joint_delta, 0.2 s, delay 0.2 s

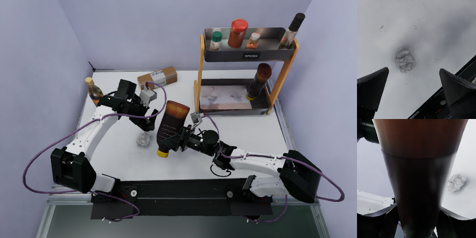R joints 57 74 31 37 -7 51, 181 62 206, 45 89 -7, 53 -34 -78, 55. L joints -18 81 72 -52 22 19, 287 162 172, 33 -49 -80, -68 -72 15, 95. Camera -161 19 949, 51 0 -86, 0 -100 0

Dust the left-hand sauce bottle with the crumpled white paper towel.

R577506505546671606460 L469576478462352388501
